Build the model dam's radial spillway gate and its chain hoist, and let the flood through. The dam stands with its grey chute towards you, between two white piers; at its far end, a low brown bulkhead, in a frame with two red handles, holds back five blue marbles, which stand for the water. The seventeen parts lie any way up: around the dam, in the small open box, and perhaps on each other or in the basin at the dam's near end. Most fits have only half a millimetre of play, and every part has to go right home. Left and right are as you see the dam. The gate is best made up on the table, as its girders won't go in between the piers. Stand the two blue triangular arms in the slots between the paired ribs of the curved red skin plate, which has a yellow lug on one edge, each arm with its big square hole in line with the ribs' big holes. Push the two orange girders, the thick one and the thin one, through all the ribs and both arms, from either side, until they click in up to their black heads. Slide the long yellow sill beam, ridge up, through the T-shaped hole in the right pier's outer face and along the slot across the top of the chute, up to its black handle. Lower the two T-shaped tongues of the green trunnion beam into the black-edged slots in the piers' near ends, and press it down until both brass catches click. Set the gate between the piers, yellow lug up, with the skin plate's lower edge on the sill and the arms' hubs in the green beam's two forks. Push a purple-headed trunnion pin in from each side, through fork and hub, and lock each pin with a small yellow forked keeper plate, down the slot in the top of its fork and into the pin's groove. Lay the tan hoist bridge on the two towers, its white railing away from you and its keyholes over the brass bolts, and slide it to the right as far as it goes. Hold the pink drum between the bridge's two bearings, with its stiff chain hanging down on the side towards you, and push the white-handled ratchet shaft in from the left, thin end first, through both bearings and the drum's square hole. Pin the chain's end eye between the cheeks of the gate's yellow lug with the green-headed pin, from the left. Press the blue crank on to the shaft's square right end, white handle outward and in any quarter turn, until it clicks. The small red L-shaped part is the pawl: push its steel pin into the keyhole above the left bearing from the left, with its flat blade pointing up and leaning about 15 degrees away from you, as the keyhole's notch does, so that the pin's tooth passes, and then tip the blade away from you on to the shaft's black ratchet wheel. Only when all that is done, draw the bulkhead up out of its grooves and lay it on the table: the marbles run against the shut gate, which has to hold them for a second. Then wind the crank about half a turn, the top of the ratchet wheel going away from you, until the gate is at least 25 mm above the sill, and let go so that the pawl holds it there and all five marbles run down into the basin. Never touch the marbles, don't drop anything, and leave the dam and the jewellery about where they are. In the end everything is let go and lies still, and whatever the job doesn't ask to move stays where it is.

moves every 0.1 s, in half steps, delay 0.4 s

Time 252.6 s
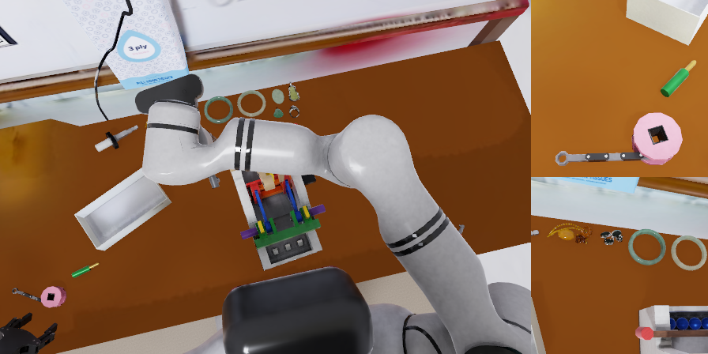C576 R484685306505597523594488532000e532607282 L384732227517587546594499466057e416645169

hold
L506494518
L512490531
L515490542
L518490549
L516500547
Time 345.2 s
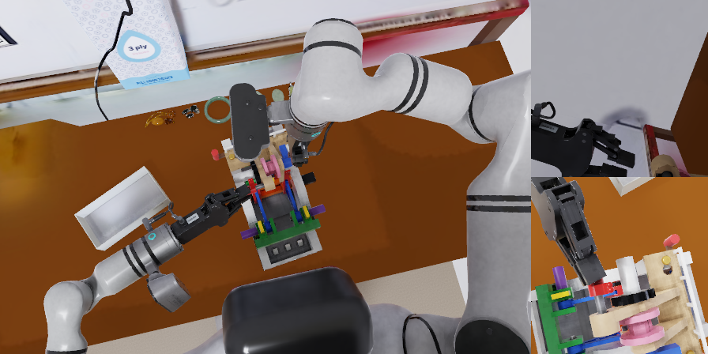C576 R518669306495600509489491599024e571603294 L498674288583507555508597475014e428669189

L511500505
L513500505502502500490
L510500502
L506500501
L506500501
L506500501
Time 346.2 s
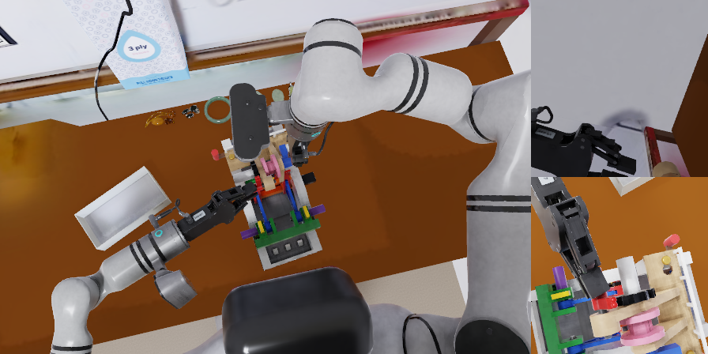C576 R518669306495600509489491599024e571603294 L501674289583507555507597476014e428670191

hold
hold
hold
hold
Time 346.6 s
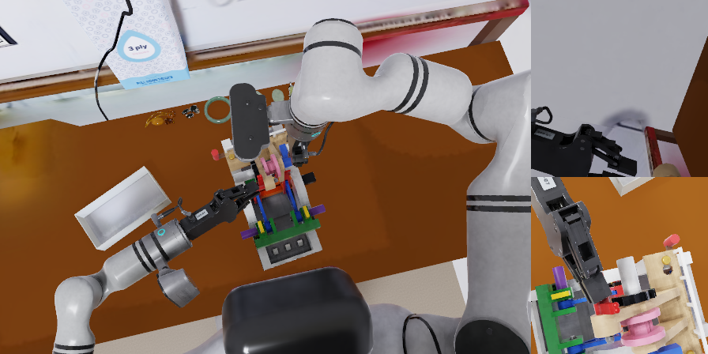C576 R518669306495600509489491599024e571603294 L502674289583507555507597476014e428670192

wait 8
L502500498485500495490
L502500500470500489490
L502500500468502489490
L502500500468502489490
L502500498467500491490
L502500498467500491490
L502500500468502489490
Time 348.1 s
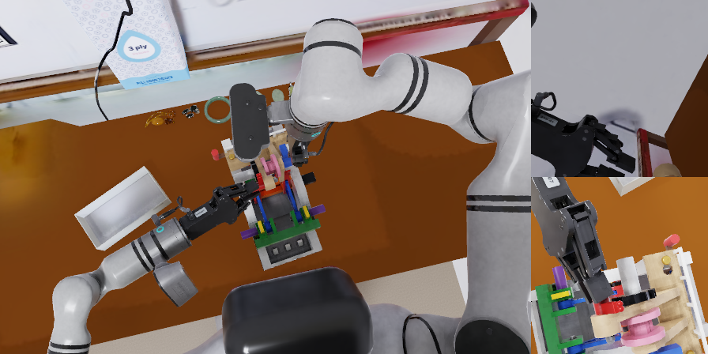C576 R518669306495600509489491599024e571603294 L502674289584510554513591462014e425668193

L502500500468502489490
L502500498466502488490
L502500498466502488490
L502500500466502488490e486488526
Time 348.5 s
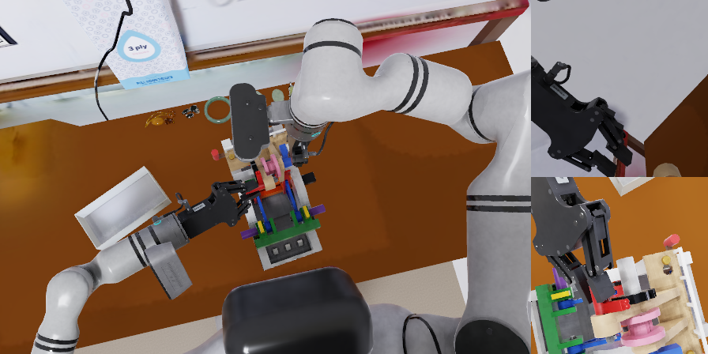C576 R518669306495600509489491599024e571603294 L502674289585516550521577440014e419665197

L502500500466502488490e488490526
L502500498467500491490
L502500498467500491490
L502500500468502489490
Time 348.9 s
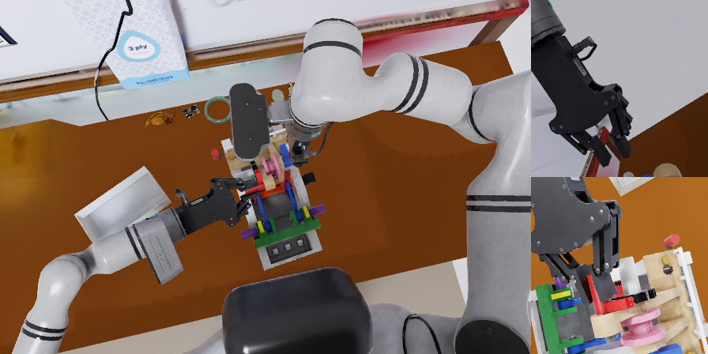C576 R518669306495600509489491599024e571603294 L502674289587521545527556422013e414661202

L502500500466502488490
L502500500464502488490
L502500500466502488490
L502500498466500488490
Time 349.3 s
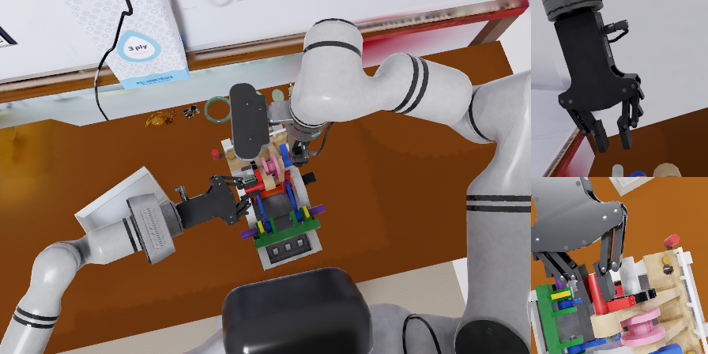C576 R518669306495600509489491599024e571603294 L502674289589524540531532410013e411658207

L502500498466500488490
L502500500481502494514
L502500500496502499509e505506505
L500500498500500500506e507508497
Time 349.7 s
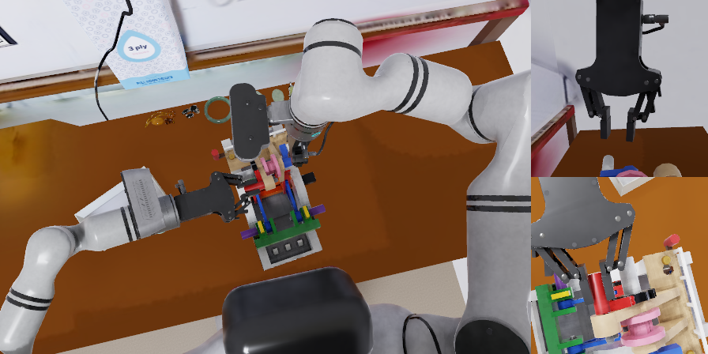C576 R518669306495600509489491599024e571603294 L502674289591525533533504406013e409655213

L498500500
hold
hold
hold
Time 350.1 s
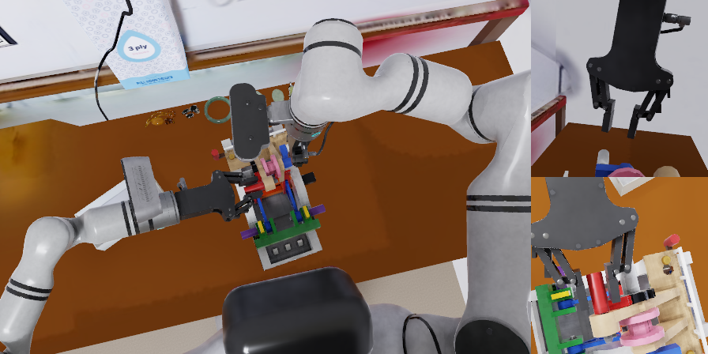C576 R518669306495600509489491599024e571603294 L502674289592526529532491406022e408654216

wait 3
L482496496
L465492490
L460502485496490501500
L465514480493482503500
L463542490492472507505
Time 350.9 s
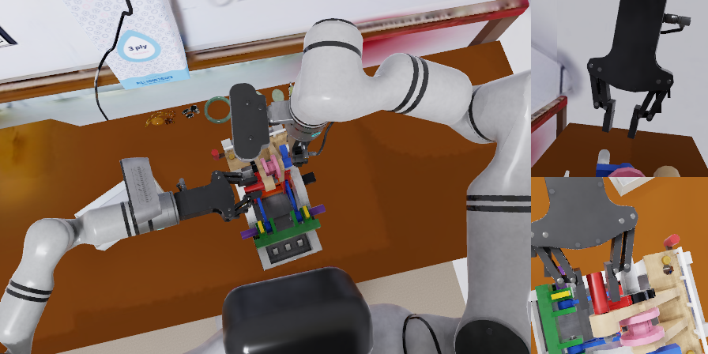C576 R518669306495600509489491599024e571603294 L502674289592525529532492406022e408654214

L458564503490464510505
L451586520490464510500
L445594535490464510500e527524459
L449592546490468508500
